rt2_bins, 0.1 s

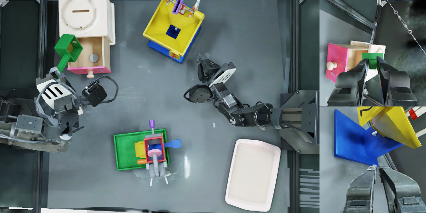R 198 -107 74, 84 49 -25, 48 -42 77, 0. L 127 296 193, 80 28 -52, 48 20 85, 11. Camera 6 -4 876, 5 3 -100, 1 -100 -3

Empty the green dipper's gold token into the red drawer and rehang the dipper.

0 128 128 128 128 128 128 255 127 125 127 142 125 127 255
